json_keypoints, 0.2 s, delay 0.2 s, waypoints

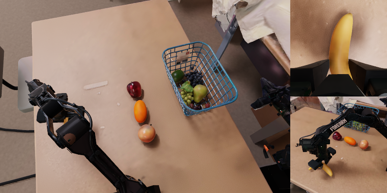R 385 236 37, 1 0 -100, 19 98 0, 37. Camera 4 -15 842, 45 -13 -88, -26 -97 1
{"arm": {"points": [383.7, 236.1, 156.6, 379.4, 208.0, 36.7, 389.9, 263.5, 36.6]}}

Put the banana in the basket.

{"arm": {"points": [367.0, 119.0, 242.0, 378.1, 105.6, 122.9, 381.6, 125.3, 122.7]}}
